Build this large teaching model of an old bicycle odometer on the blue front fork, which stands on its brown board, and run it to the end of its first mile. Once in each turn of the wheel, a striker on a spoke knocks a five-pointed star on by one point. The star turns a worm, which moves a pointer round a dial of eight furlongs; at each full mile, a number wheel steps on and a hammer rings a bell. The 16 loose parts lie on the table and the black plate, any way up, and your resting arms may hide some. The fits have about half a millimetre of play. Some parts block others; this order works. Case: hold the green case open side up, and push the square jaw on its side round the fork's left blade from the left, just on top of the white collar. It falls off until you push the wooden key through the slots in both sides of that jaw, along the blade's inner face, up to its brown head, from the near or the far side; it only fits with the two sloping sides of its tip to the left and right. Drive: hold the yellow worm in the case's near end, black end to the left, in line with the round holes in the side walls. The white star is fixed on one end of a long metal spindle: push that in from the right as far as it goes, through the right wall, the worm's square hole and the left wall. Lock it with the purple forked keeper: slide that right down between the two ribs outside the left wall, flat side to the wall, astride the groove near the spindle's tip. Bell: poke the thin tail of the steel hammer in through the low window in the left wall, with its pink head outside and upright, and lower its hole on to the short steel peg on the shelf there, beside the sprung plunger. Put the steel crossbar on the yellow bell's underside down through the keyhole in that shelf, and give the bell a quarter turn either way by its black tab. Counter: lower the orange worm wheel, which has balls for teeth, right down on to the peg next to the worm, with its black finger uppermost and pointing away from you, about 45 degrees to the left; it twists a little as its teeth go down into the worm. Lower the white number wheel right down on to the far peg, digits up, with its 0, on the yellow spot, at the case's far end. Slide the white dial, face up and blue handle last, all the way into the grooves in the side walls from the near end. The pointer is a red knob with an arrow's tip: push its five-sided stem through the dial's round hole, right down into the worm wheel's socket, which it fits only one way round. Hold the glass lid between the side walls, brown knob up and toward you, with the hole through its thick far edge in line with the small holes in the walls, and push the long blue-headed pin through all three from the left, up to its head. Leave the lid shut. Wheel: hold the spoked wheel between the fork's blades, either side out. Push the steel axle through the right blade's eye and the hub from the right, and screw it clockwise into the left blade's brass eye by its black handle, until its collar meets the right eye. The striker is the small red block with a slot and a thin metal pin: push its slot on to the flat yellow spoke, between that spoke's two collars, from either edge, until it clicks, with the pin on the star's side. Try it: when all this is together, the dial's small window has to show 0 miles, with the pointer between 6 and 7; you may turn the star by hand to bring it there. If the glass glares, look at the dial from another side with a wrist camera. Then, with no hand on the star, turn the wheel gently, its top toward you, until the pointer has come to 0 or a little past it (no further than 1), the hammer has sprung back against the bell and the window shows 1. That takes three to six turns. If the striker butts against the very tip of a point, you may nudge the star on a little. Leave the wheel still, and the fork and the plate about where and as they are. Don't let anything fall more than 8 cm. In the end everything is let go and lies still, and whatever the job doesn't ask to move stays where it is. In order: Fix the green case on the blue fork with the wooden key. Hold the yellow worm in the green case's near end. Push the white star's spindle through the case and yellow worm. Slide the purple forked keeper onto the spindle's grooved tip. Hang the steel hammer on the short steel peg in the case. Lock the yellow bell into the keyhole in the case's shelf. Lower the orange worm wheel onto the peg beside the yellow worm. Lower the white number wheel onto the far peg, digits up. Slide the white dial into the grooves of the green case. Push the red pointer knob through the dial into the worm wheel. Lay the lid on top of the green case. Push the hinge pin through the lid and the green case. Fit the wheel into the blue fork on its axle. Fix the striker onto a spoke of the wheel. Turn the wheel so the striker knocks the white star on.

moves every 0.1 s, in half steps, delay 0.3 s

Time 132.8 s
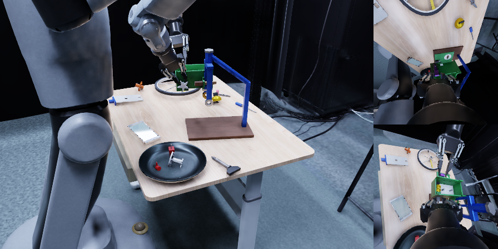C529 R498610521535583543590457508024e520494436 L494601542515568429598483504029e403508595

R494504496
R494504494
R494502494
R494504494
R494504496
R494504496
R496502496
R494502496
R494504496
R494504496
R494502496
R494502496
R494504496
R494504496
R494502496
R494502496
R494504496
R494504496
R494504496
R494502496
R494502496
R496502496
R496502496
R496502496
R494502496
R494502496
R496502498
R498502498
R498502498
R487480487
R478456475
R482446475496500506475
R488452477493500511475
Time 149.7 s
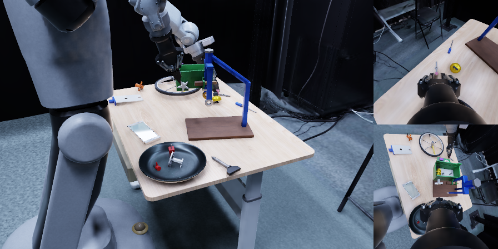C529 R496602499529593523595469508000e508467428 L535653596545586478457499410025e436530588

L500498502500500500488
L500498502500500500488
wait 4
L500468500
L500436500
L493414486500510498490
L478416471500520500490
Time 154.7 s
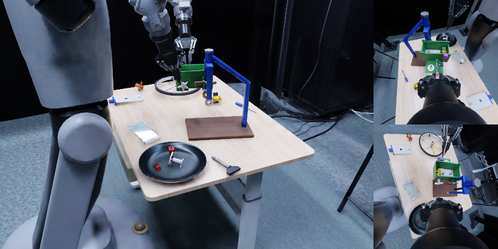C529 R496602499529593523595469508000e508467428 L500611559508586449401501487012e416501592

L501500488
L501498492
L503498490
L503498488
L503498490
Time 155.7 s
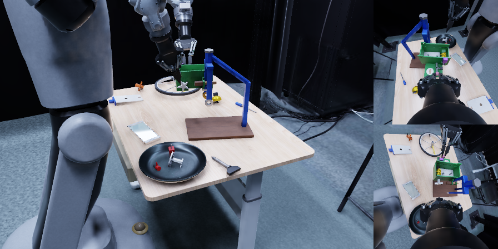C529 R496602499529593523595469508000e508467428 L500611554507585448401500487012e417501592

L501498490
L501502492
L502506494
L502510496
L500500500
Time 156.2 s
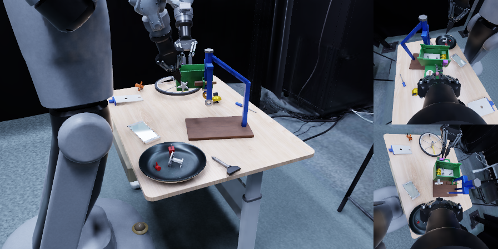C529 R496602499529593523595469508000e508467428 L500611552507585448401500487012e418500592

L500500500
hold
hold
L502502502
L504506504
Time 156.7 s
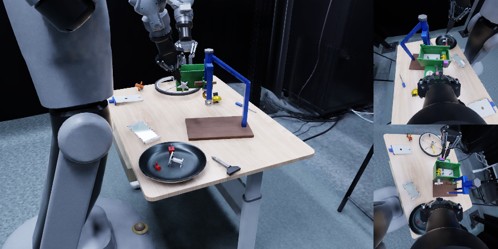C529 R496602499529593523595469508000e508467428 L501612551507585448401500487012e418501592

L504506500
L504502498
L502502498
L500500498
L500498500
L498498502
L498496504
L498498504
L500500502
L502504502
L504506500
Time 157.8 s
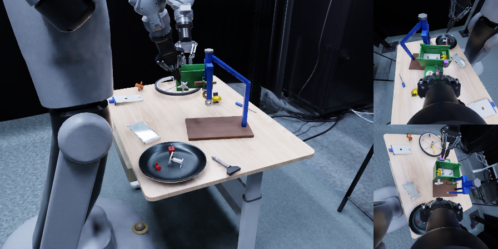C529 R496602499529593523595469508000e508467428 L501613551507585448401500487012e418501592

L504504500
L502502500
L500500500
hold
L500498502
hold
L500498502
L500500500
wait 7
L500502502
L500504502
L500504502
L500504502
L500504502
L500500500
hold
L500498500
L498496502
hold
hold
hold
hold
L500500500500500500514
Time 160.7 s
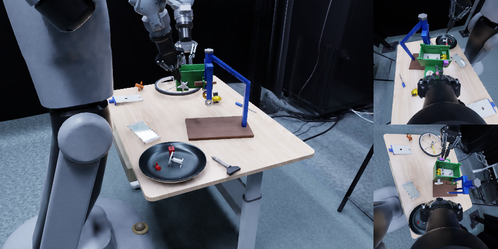C529 R496602499529593523595469508000e508467428 L501613551507585448401501487013e418501592

L500500500500500500513
L500500500500500500510
hold
hold
hold
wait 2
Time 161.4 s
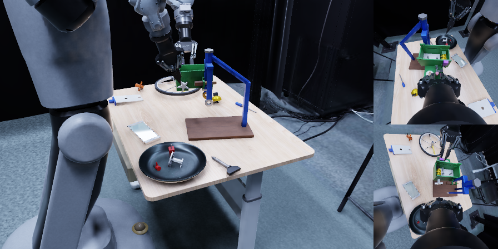C529 R496602499529593523595469508000e508468428 L501613551507585448401500487024e418500592

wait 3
R512500527501500510500 L499480514
R524500555501498522500 L498458526
R534498562503500522500 L504454530
R534498562501502522500e505510510 L510468525505508490500
R530500566502502524500e500506524 L514476523511516483500
R540496559501502518500 L515478517511514483500
R526500530501502510500 L519482515511516481500
R511500509e483482519 L521486517515520477500
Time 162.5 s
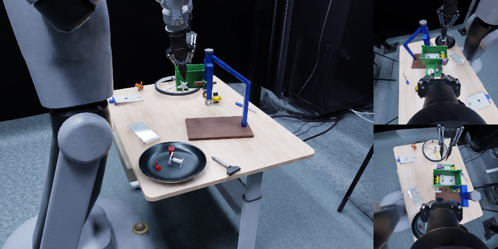C529 R499602511510597524599488510000e511471426 L501605557508587451400504491024e414498592

Re475470522 L521486519517522477500
R504498500 L521484515515524477500
L523486517514524475500
L521490517516522475500
Re487486511 L521496515517522477500
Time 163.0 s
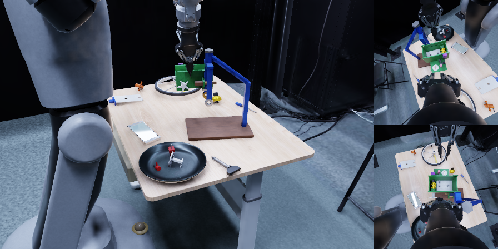C529 R503602517504597525599494509000e509470431 L505601563517590461403523511024e410497592

Re485484513 L521500513515524477500
L521510517515524477500
L519520517515522477500
L517538513515522477500
L517550513515522477500
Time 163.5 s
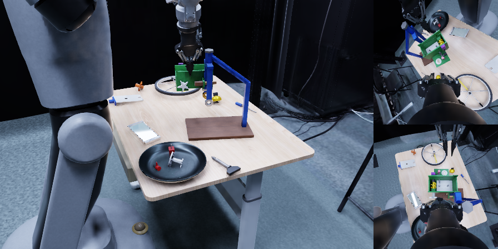C529 R503602517504597525599494509000e508468432 L512600568530591470416540536024e405498593

L513562513515522479500
L515566513513520481500
L509546509507512487500e516510501
Re492492507 L511544515509512487500
Re492492507 L519556521515518481500
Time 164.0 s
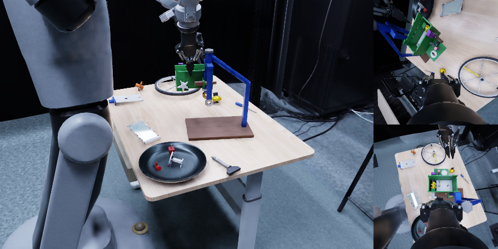C529 R503602517504597525599494509000e507468433 L517612573544586476436549559024e404504594

L507550514509512489500
L505546514509510489500
L519542515511514483500
L507550514509514487500
L505528514506506494500
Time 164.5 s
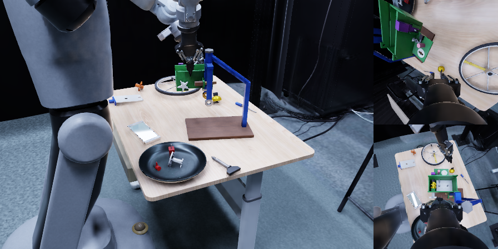C529 R503602517504597525599494509000e506467433 L520624576553582478451551571024e408508595

L505522510504504496500
L509522507506508494500
L505526510506506494500
L505522510504504494500
L500518506504504496500
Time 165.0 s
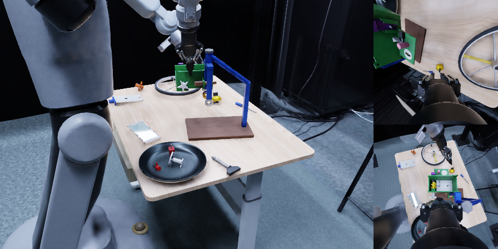C529 R503602517504597525599494509000e506467433 L523632578558578478463550578024e412512595

L502514506504504498500
L502512504502504498500
L502514506502502498500
L500514506504502498500
L502512504502504498500
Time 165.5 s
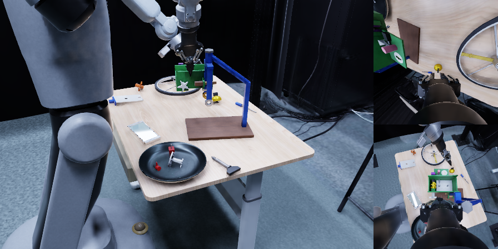C529 R503602517504597525599494509000e506467433 L524636579561576478469549581024e415515595

L500508502
L498504504
hold
hold
R500506500
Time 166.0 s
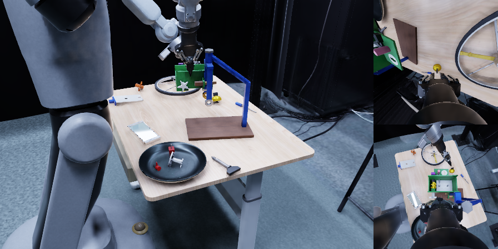C529 R503602517504597525599494509000e506467433 L525638580562575477472548583024e416516595

R502510500
R500514498
R500510498
R500510498
R500512500
R500514500
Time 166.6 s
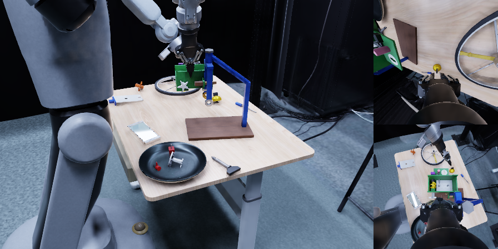C529 R504603517504597525599494509000e507468434 L524638580562575477472548583024e416516595

R500508500
R502508498e510512495
R502512500e512516495
R498514500
R498508500
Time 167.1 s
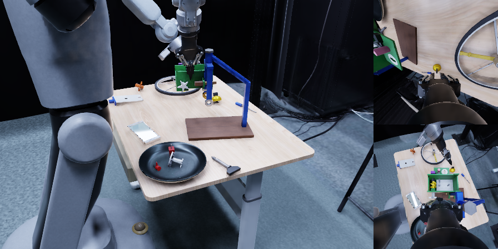C529 R504605517504597525599494509000e508469435 L524638580562575477471548583024e416516595

R494504500
R490504501502498500500
R490504499
R490500497
R490496499
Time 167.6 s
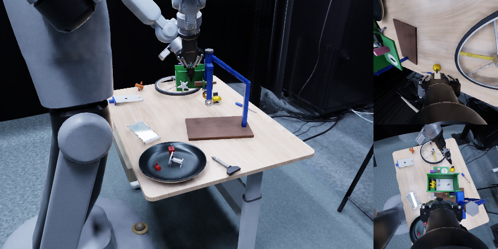C529 R504607517504597525599494509000e509471434 L524638580562575477471548583024e416516595

R490496499
R490496499
R488496499
R490496501
R490498499
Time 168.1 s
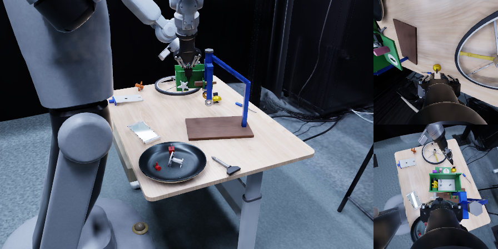C529 R502607517503597525599494509000e509471434 L524639580562575477471548583024e416516595

R488498499
R488500499
R488500499
R486502499
R488500499e506508498
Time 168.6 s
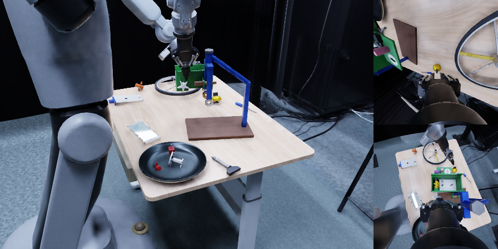C529 R500606517503597525599494509000e509470434 L524639580562575477471548583024e416516595

R494500498e508508495
R496502498
R496502498
hold
hold
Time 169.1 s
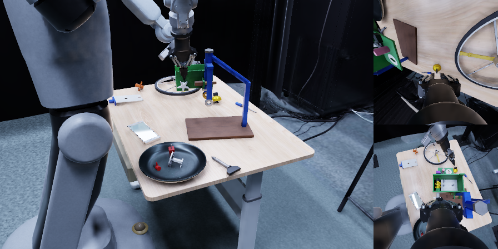C529 R498606517504597526599494509000e509471434 L524639580562575477471548583024e416516595

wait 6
R498502500
R494504500
R490504501
R488504501
R490506501
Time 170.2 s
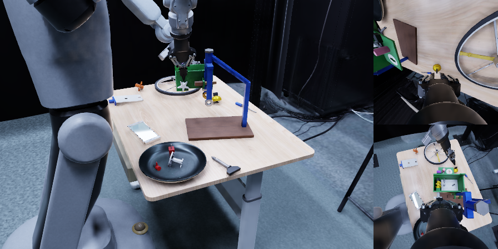C529 R498606516504597525599494509000e509471434 L524639580562575477471548583024e416516595

R490508501
R492508501
R492508499
R494508498e512516497
R496510498e514518497
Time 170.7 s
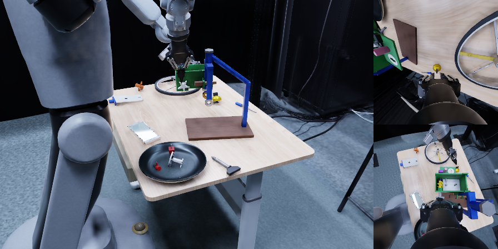C529 R495608516504597525599494510000e509472435 L524639580562575477471548583024e416516595

R496506500
hold
hold
hold
hold
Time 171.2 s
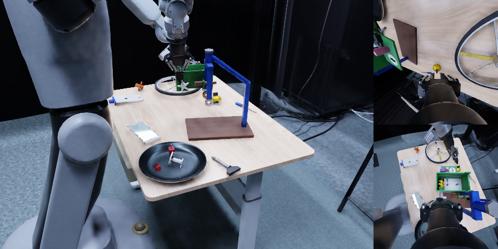C529 R494610516504597525599494510000e511474435 L524639580562575477471548583024e417516594

L512514497
L520526495502500498500
L522524493
L518518495502502498500
L514508499
L512506499
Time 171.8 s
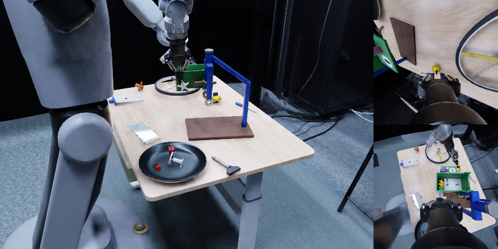C529 R494610516504597525599494510000e511474435 L526642579562575478472548583024e420518594

L512508499
L514508495
L514506497
L512506497
L512508497
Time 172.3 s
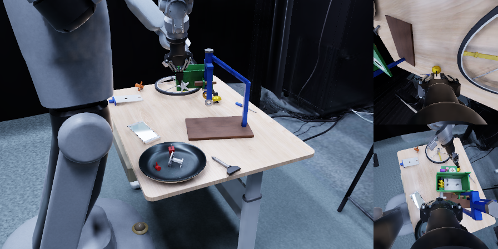C529 R494610516504597525599494510000e511474435 L529646578562575477473548584024e424520593

L510504499
L506500500
L504498502
L504498500500500500476
L504496500500500500476
